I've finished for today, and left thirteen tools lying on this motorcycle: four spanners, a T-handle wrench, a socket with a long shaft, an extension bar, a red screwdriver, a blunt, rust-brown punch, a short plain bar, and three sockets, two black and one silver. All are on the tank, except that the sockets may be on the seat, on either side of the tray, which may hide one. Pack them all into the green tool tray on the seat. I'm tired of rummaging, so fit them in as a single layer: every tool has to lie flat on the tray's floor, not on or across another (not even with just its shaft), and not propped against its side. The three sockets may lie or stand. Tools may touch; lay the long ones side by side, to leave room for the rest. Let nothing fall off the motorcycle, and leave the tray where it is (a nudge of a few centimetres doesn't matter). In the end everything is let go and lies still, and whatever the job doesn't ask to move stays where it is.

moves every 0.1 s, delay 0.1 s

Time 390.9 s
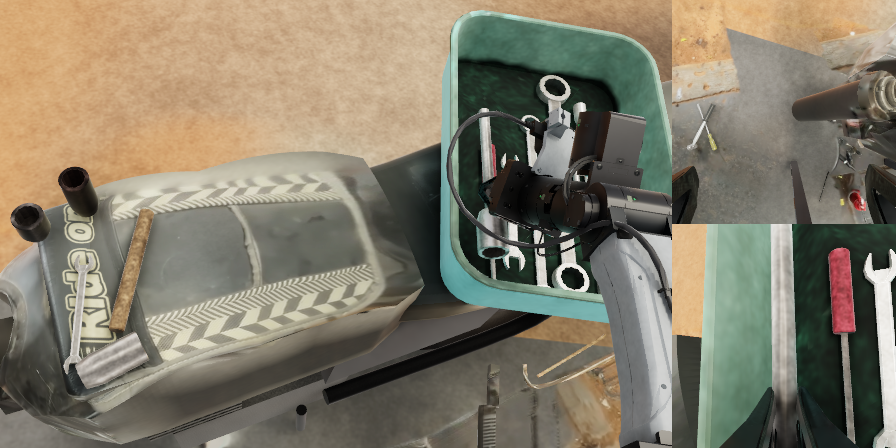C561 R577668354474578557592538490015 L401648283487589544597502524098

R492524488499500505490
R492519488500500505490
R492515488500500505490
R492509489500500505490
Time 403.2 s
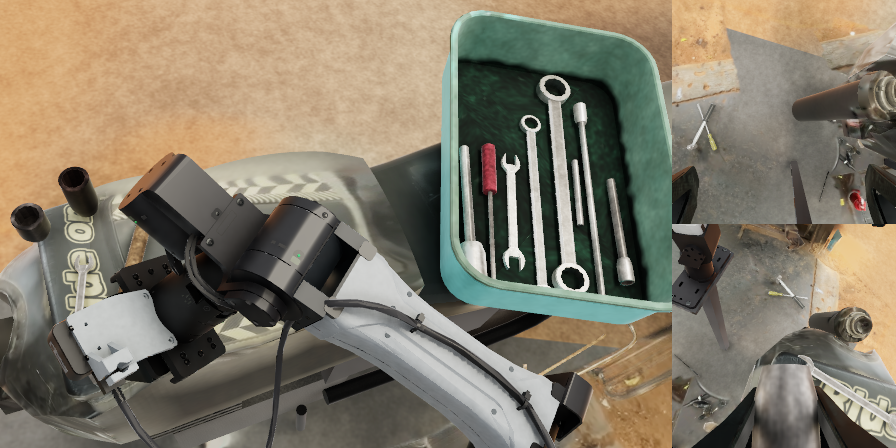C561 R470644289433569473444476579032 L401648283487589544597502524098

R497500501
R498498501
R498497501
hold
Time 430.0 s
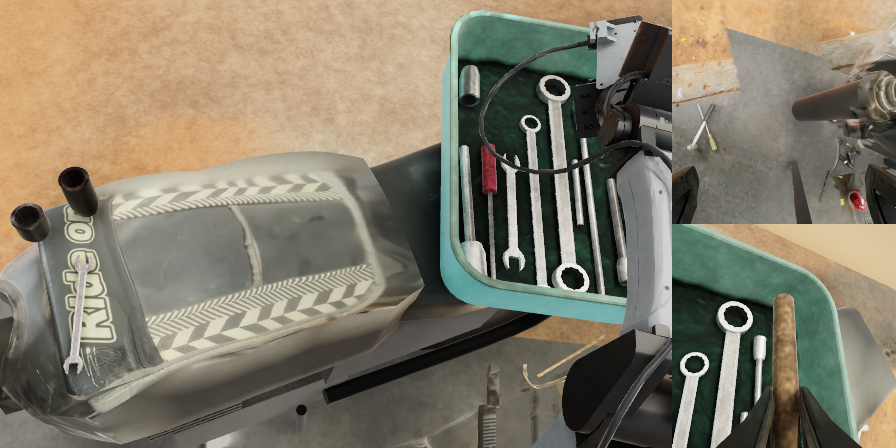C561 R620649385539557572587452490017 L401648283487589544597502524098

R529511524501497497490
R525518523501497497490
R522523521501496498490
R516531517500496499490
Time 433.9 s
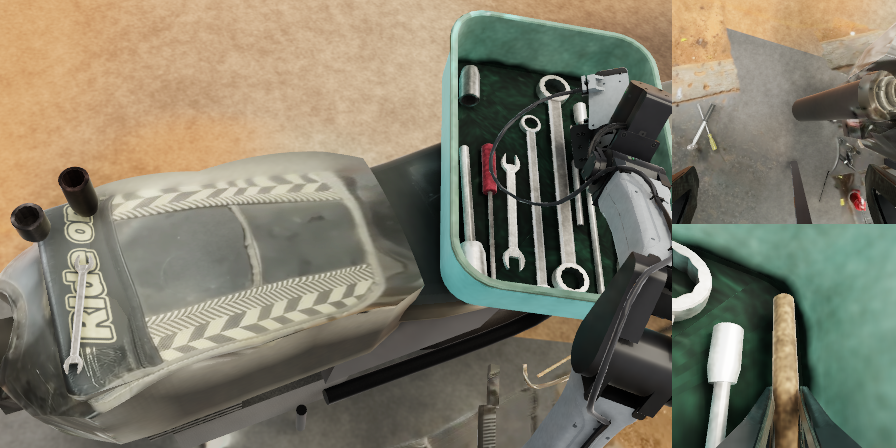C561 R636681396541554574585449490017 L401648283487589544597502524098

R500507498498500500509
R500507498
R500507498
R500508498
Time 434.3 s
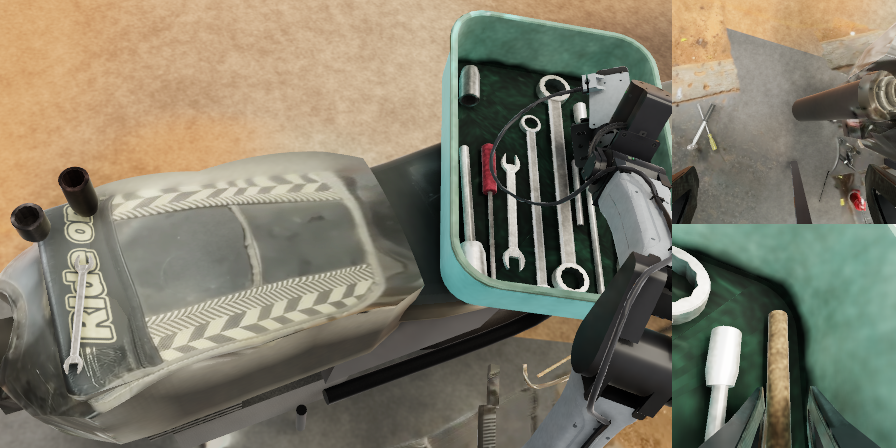C561 R636680396541553574585448490028 L401648283487589544597502524098

R495497497
R491486496
R484463497
R480440498
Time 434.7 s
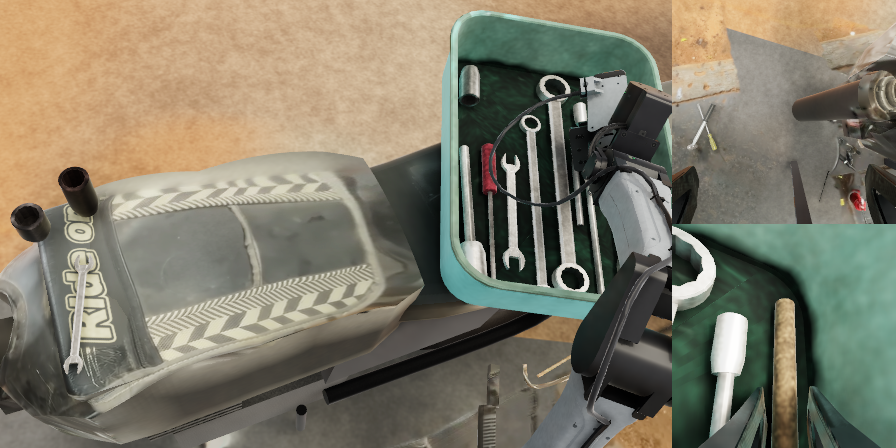C561 R636682394540558571586449492027 L401648283487589544597502524098

R472421498506499499500
R476425501510499498500
R472424498511499499500
R464436489508499502505
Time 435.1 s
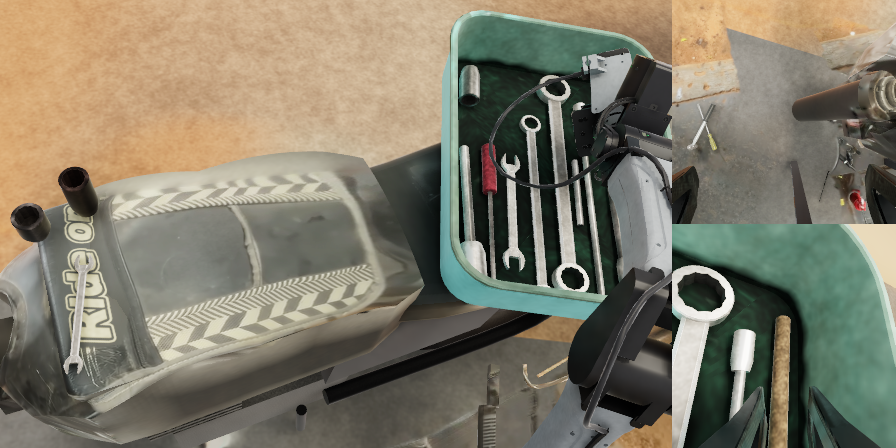C561 R630670393539559571586449495027 L401648283487589544597502524098

R453439484507498503505
R449442482509498503506
R452448481509498503500
R458461478507499503500
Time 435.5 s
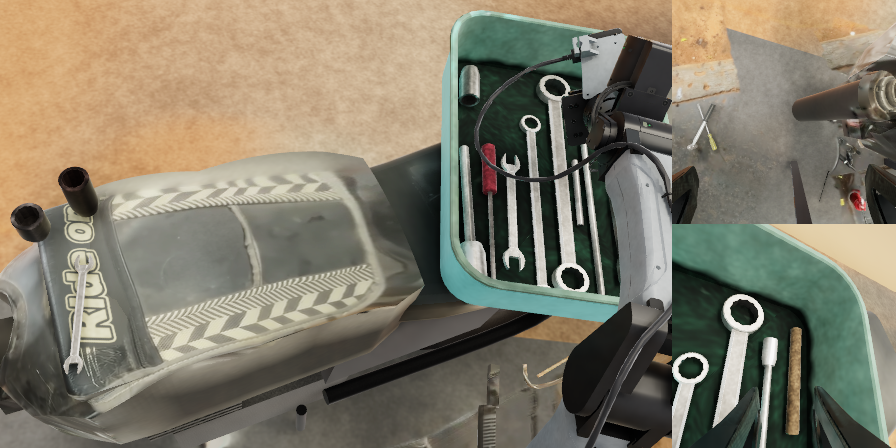C561 R618657388535558574587451497034 L401648283487589544597502524098

R459479475504499504500
R458489475502499505500
R458492475501499505500
R458490474502499505500
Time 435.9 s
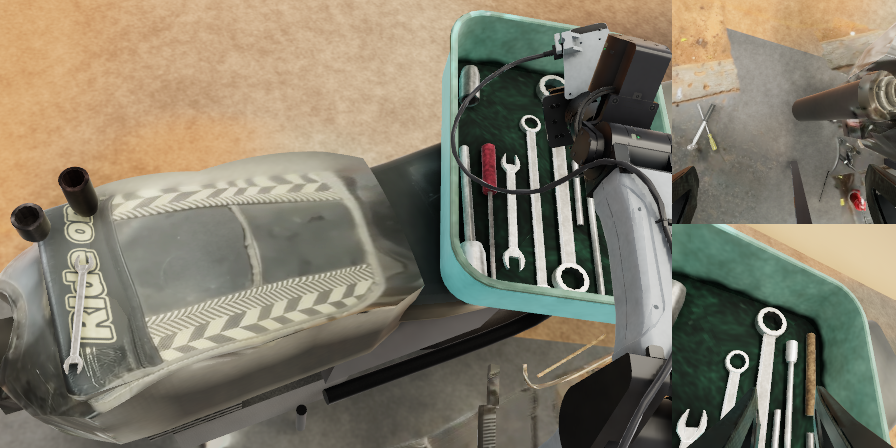C561 R605650382530557576589454499035 L401648283487589544597502524098

R458489472503499505500
R459490472503499505500
R459491472503499505500
R460493472503499506500
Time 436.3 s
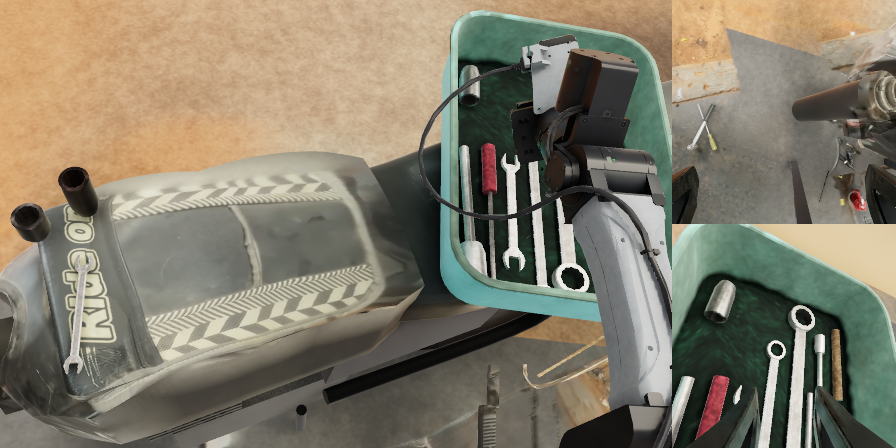C561 R592649375525557578590457503035 L401648283487589544597502524098

R461495473502500506500
R461494472502500506500
R461494472502499506500
R463495472502499506500
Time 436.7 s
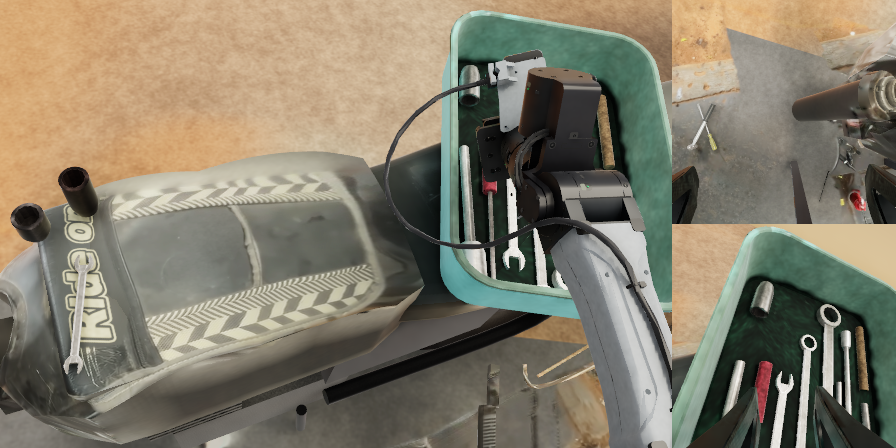C561 R579648367519558579592461506035 L401648283487589544597502524098

R463494472502500506500
R463495472502500506500
R464496473502500506500
R465496473502500506500
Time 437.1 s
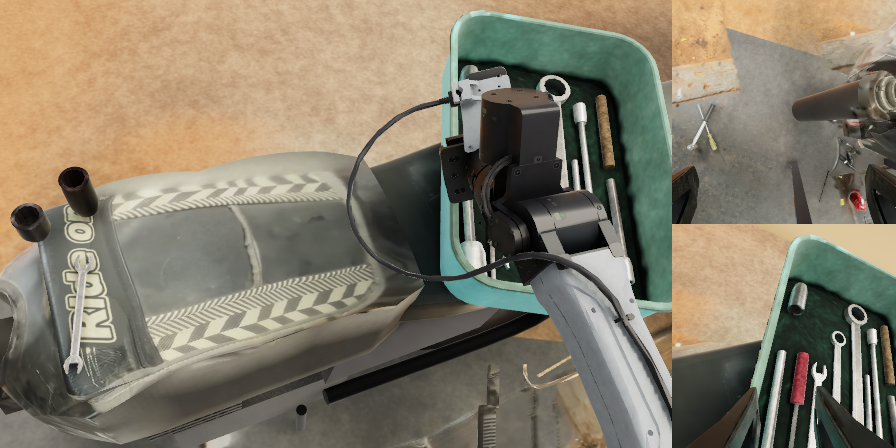C561 R566647360512558580593465511035 L401648283487589544597502524098

R465496472502500506500
R466496472501500506500
R467496472501500506500
R467495473502500507500
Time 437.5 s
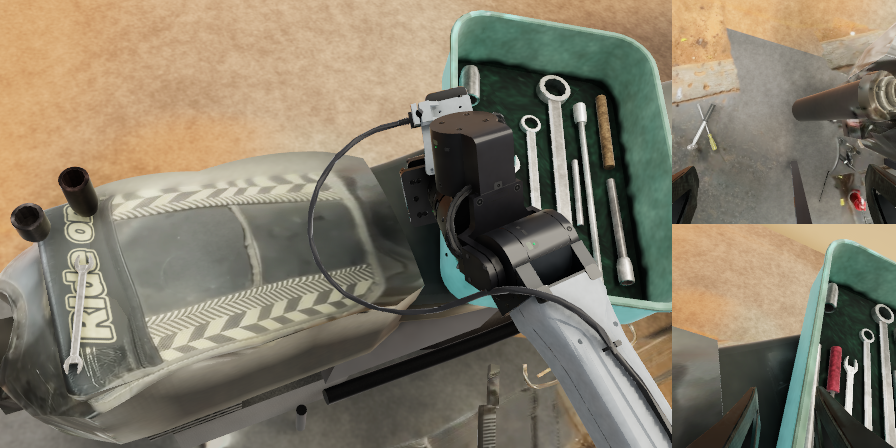C561 R553647352506559581594469516035 L401648283487589544597502524098

R468494474502501507500
R468495473502501507500
R468494473502501507500
R469492474503501507500
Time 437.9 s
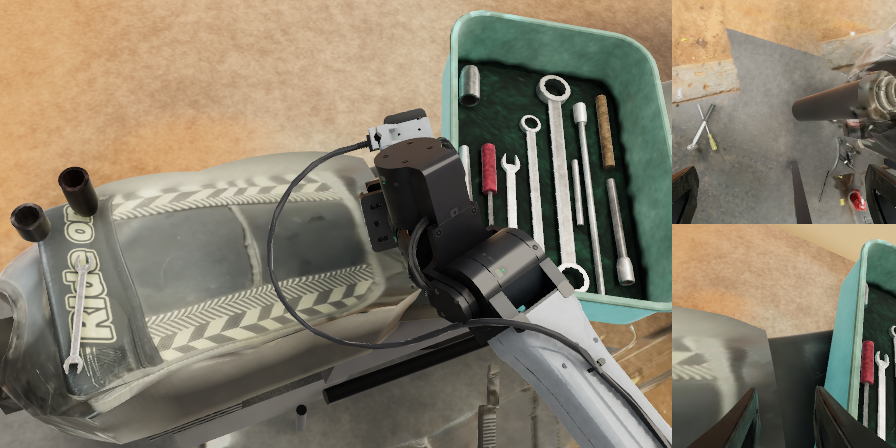C561 R541647344499560580594474520035 L401648283487589544597502524098

R469491475503501507500
R468490476503501507500
R468489477503501507500
R466488479503501508500
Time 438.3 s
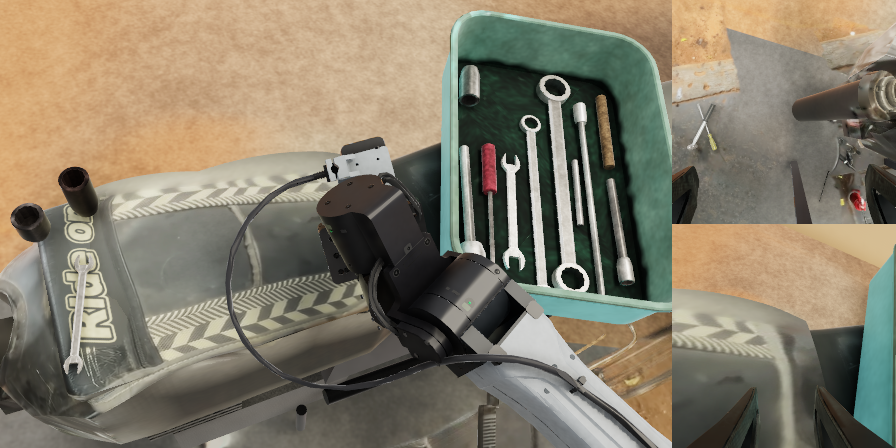C561 R529648335493560580594478525035 L401648283487589544597502524098

R465489479502502508500
R466490480502502507500
R465490480502502507500
R465490480502501507500
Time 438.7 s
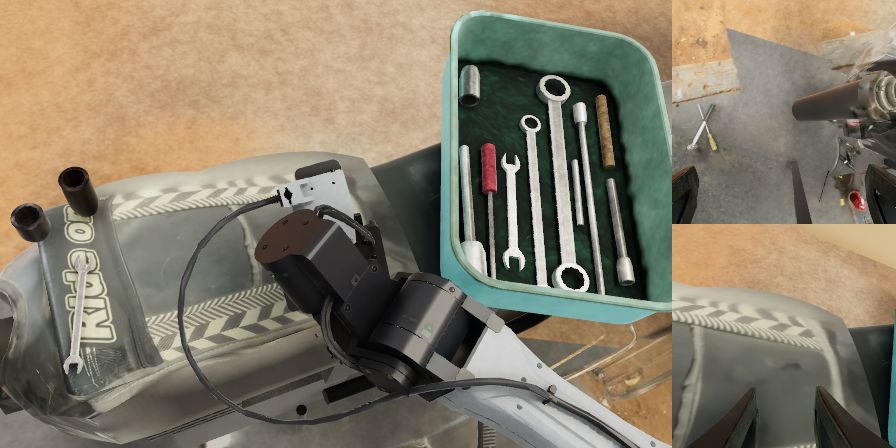C561 R517647328488560579594482528035 L401648283487589544597502524098

R465489480503501508500
R465489479502501508500
R465490478502501507500
R465490479502501507500
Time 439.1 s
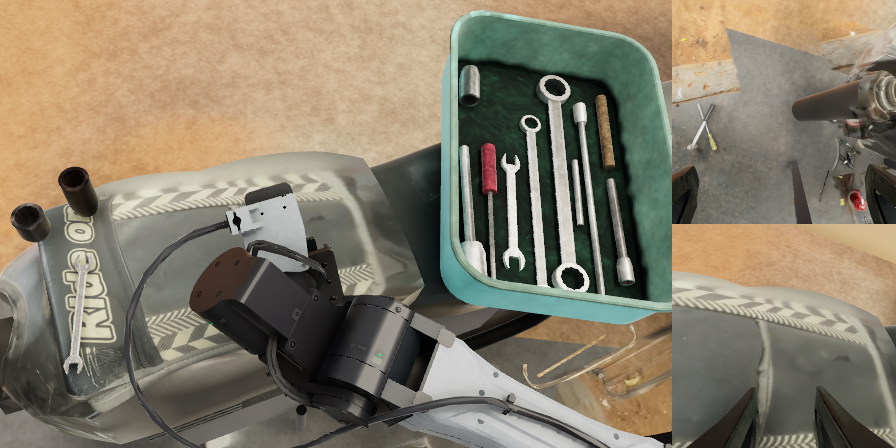C561 R505646320482560578594486532035 L401648283487589544597502524098

R465491479502501507500
R464491479502501507500
R465490479502501506500
R465491478502501506500
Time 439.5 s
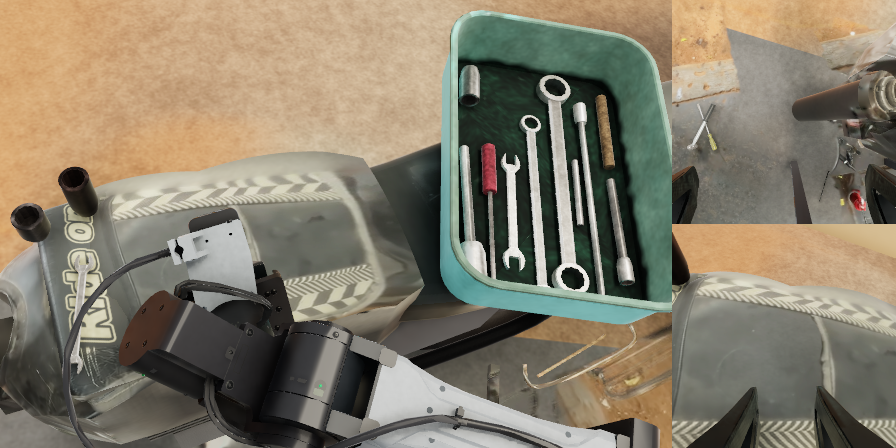C561 R492646313478559577593490535035 L401648283487589544597502524098

R464491478502502506500
R465491478502502506500
R464491479502502507500
R467491480502501506500
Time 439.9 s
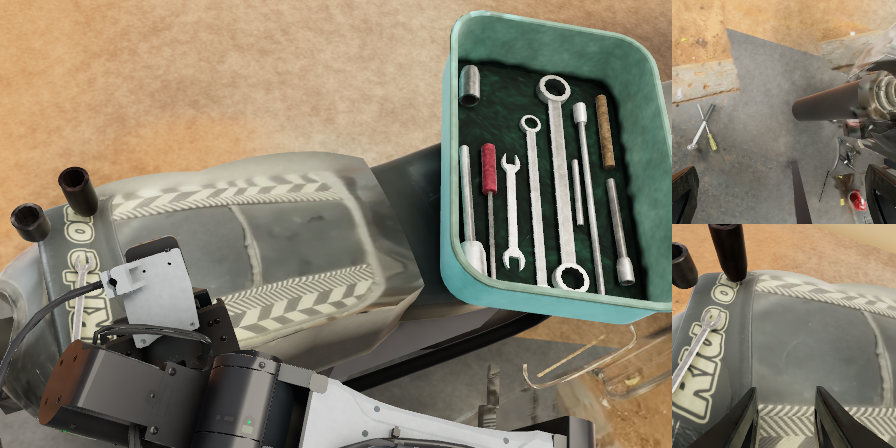C561 R480646306475559577593493537035 L401648283487589544597502524098

R471491481502501506500
R477492484502502505500
R482493487502502504500
R485493489502502504500
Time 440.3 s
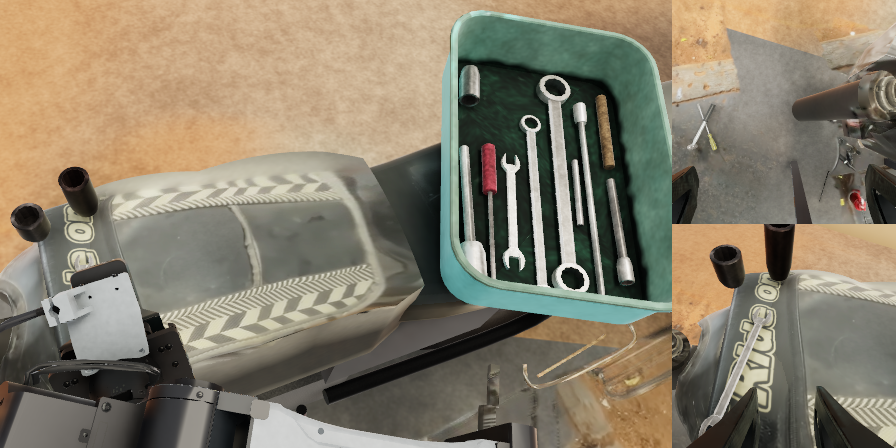C561 R471645300472559576593496538035 L401648283487589544597502524098

R487494490502502503500
R489494491502502503500
R490495491502502502500
R492495491502501502500
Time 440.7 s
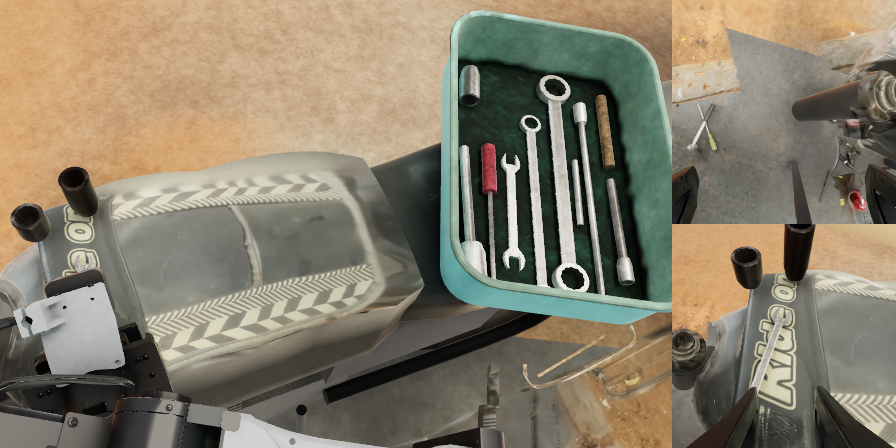C561 R467645298471559576593497537035 L401648283487589544597502524098

R491495491502501502500
R492495491502501502500
R493495493502501502500
R496496494502501502500
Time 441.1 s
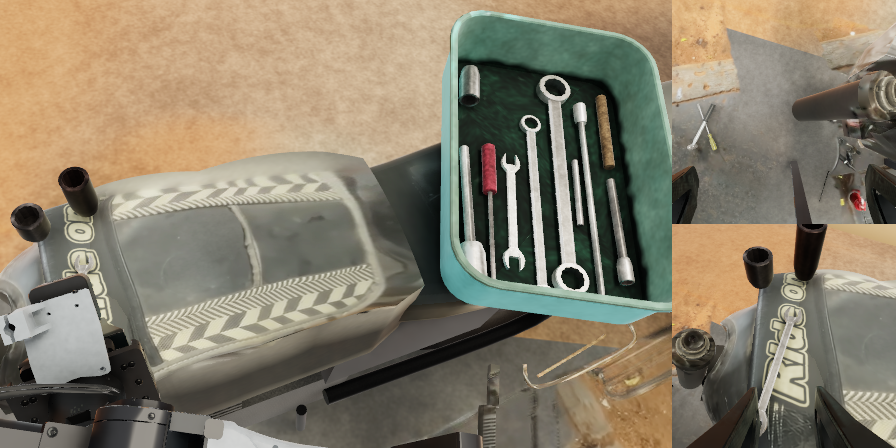C561 R464644296471559576593497538035 L401648283487589544597502524098

R498496495503502502500
R499496495503502502500
R499496495502501501500
R499496495
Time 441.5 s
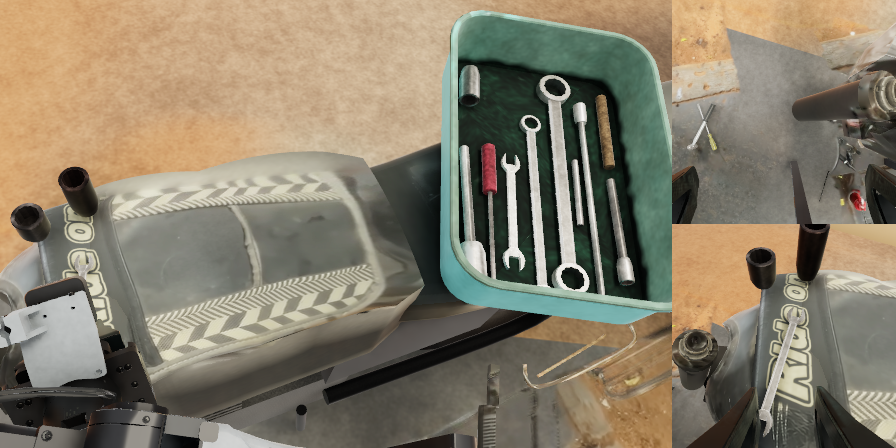C561 R464644296471558576593498537035 L401648283487589544597502524098

R499497497
R500498498
hold
hold
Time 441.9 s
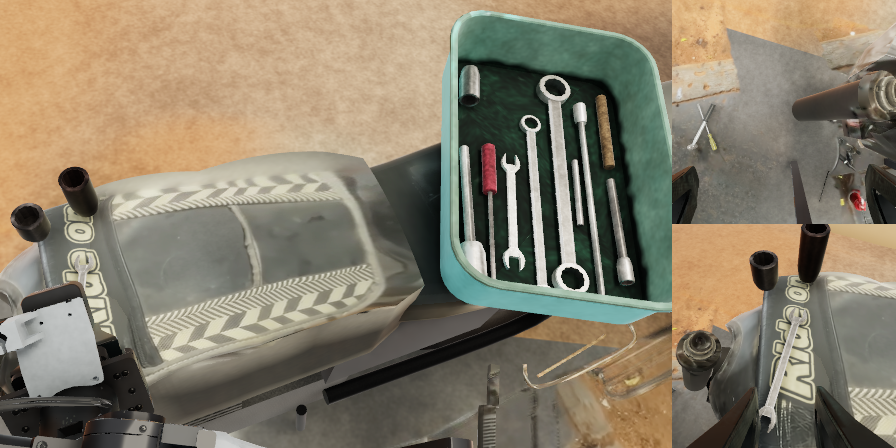C561 R463643295471557577593498537035 L401648283487589544597502524098

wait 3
R498503501
R496505502
R495506502
R494508502
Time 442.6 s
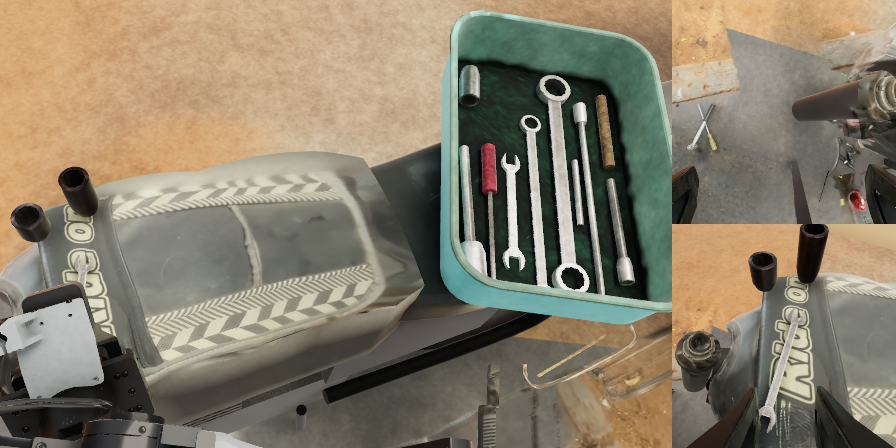C561 R463643295471557577593498536035 L401648283487589544597502524098

R494510503
R495509503
R496512503499500498500
R497514503
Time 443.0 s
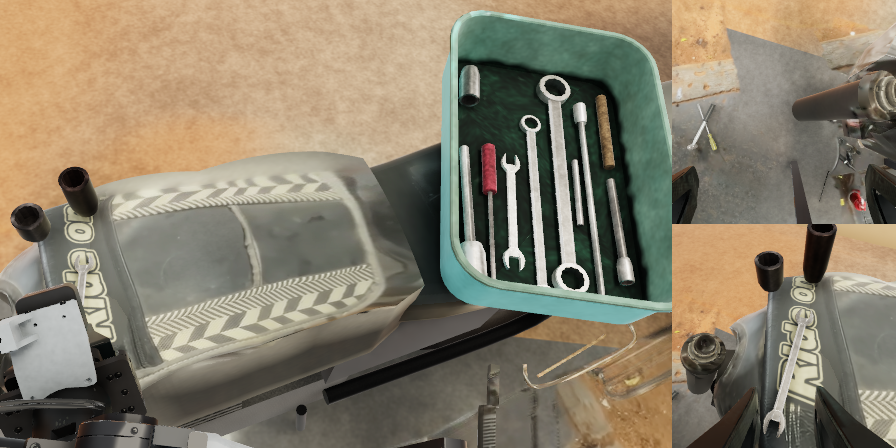C561 R462644295470556577593500536035 L401648283487589544597502524098

R496514504
R497516504498500497500
R498515504498500498500
R498516504498500498500
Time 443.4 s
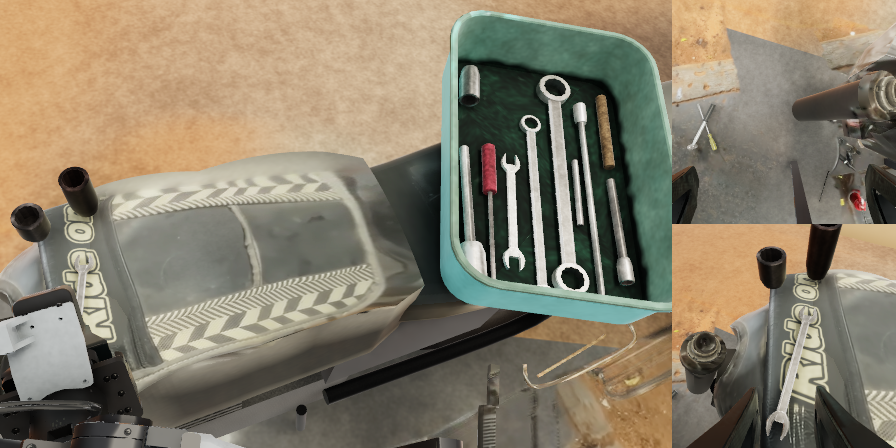C561 R461646295470556577593499536035 L401648283487589544597502524098

R499517503498500498500
R500515503
R502512503
R503509503
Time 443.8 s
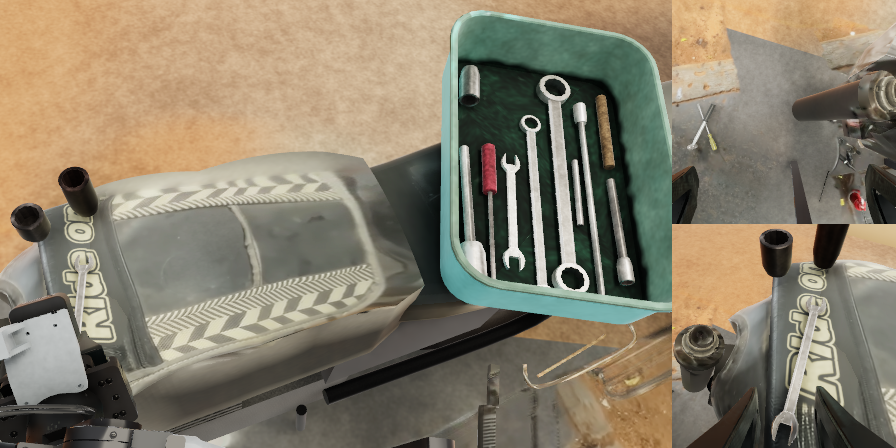C561 R459651295471557577593497536035 L401648283487589544597502524098

R504506502
R505503502
R507500502
R508501502
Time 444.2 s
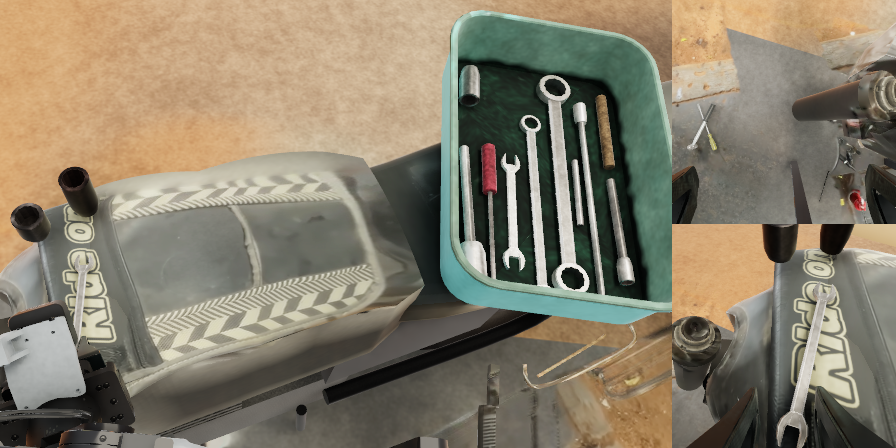C561 R458655295472557577593496536035 L401648283487589544597502524098

R507502502
R507505502
R507508502
R507509502
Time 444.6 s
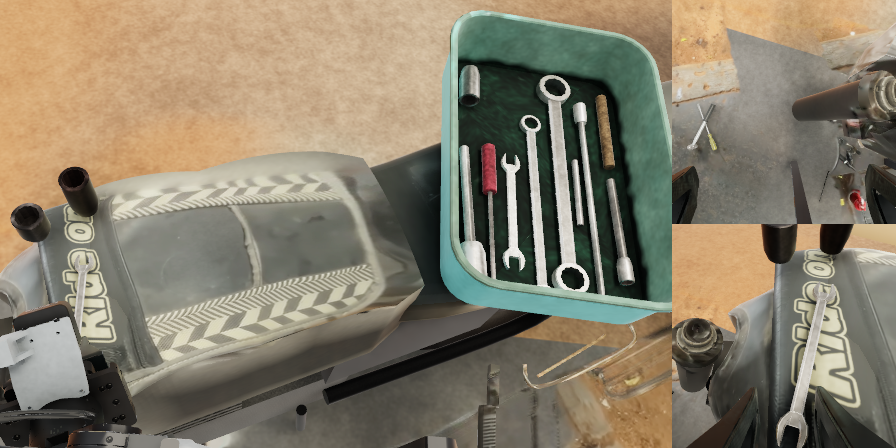C561 R458655295471556577593499536035 L401648283487589544597502524098

R507509502497500498500
R507509502497500497500
R507509502497499497500
R506508501498499497500
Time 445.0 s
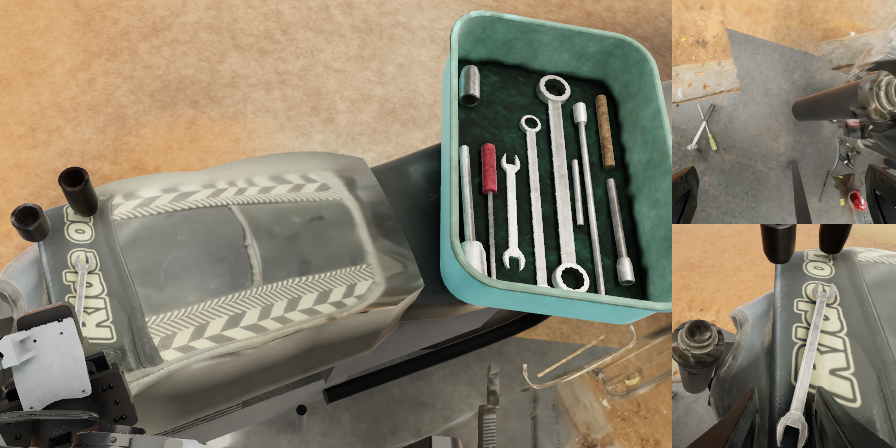C561 R458655295470556577593500536035 L401648283487589544597502524098

R507509501498499497500
R507508501498499497500
R500500500500500500500
R500500500
hold
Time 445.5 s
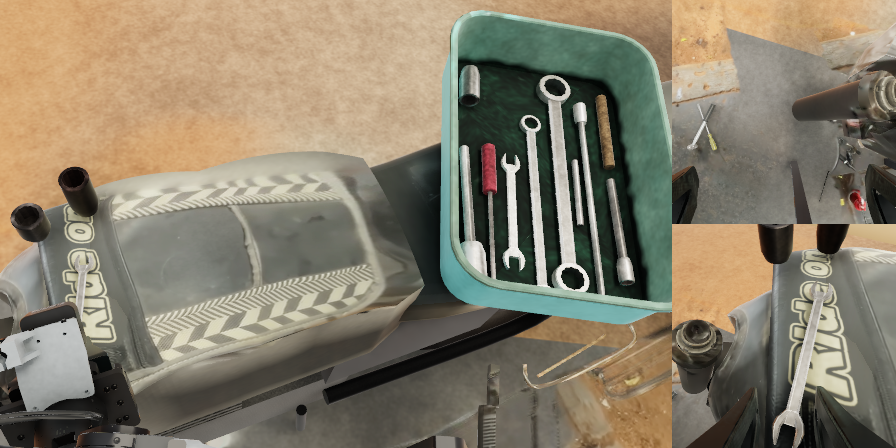C561 R459655295470556577593500536035 L401648283487589544597502524098

R501500503
R510501504500501500491
R519502504500501500491
R527502505500500499495
R530502506
R516502515
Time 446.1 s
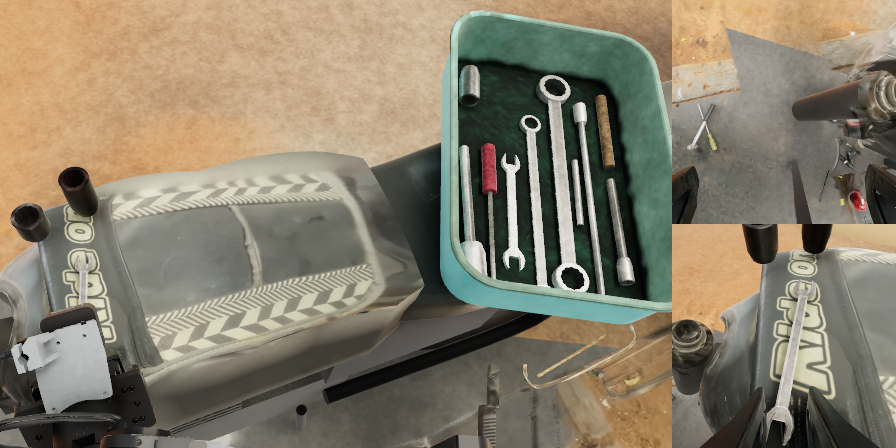C561 R463655296470554578594501535027 L401648283487589544597502524098

R503502524
R496502527
R493502524
R492502515
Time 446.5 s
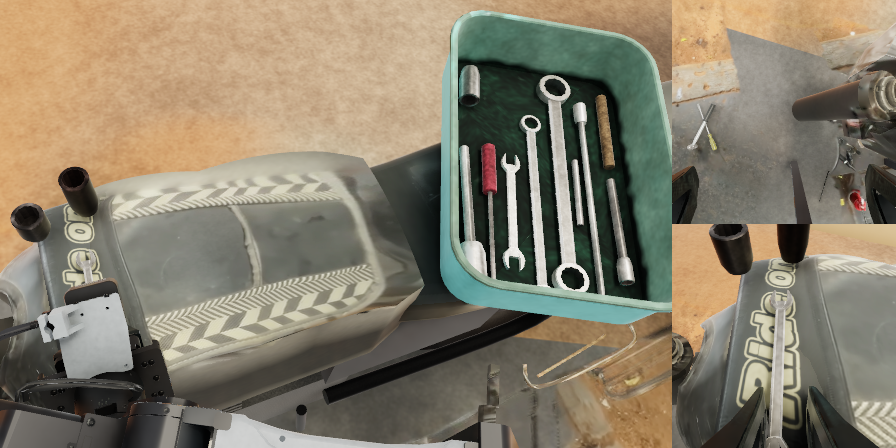C561 R466655302471555579594501534027 L401648283487589544597502524098

R493502508
R494502505499498499474
R494502504499498500474
R495502504499498500493
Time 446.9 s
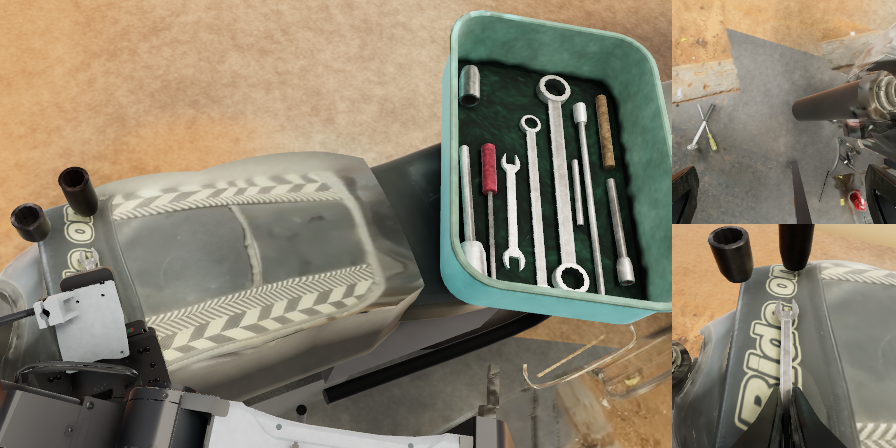C561 R465655304471555578594500535007 L401648283487589544597502524098

R496503504499498500494
R497503503499499499494
R498503502499499499494
R499496501
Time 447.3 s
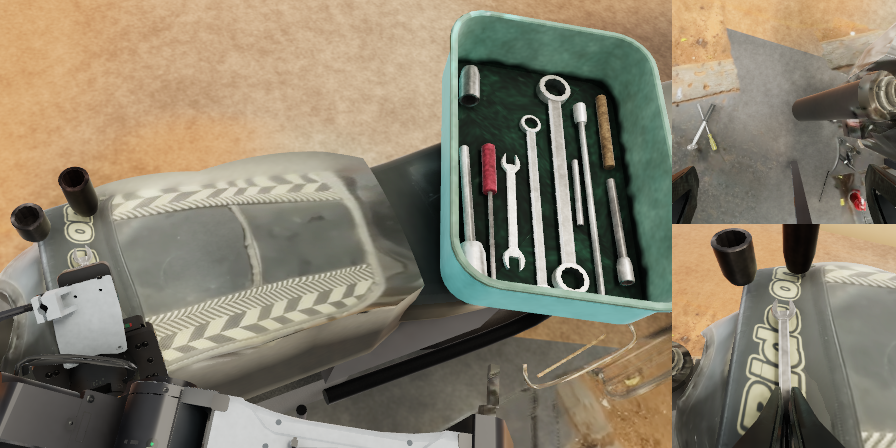C561 R464655305470555578593501536007 L401648283487589544597502524098

R500490500
R503478501
R505467503
R504470503502501503494
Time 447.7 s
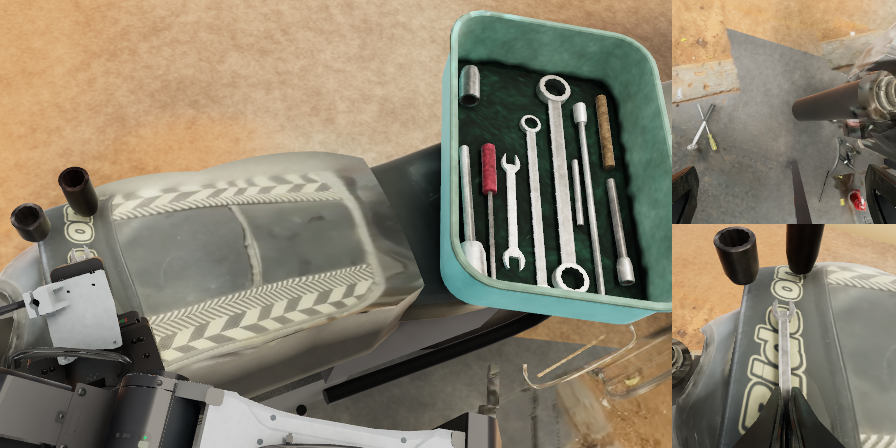C561 R464654305471558576593498537007 L401648283487589544597502524098

R503478503502501504494
R504489501
R504492501
R504491501
